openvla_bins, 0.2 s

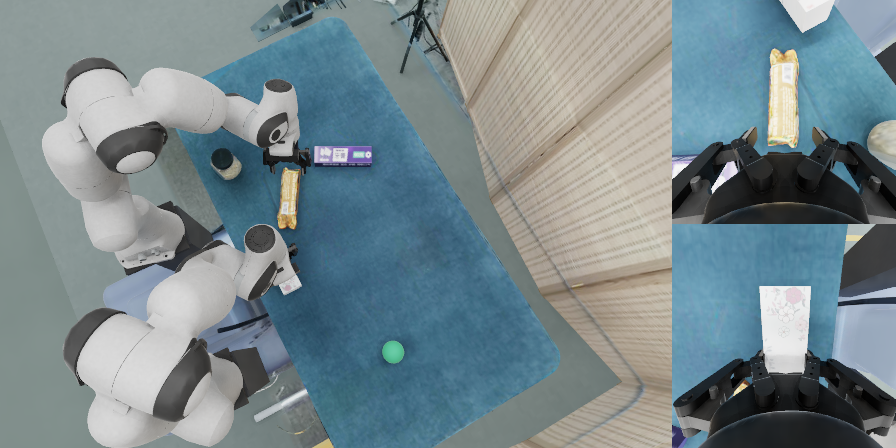R -172 116 1276, 0 25 97, -88 46 -12, 51. L -151 -166 1345, -2 57 82, -100 -4 1, 85. Camera 1318, 0 -25 -97

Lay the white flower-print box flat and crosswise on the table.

128 130 136 128 128 128 33 128 128 128 128 128 128 255
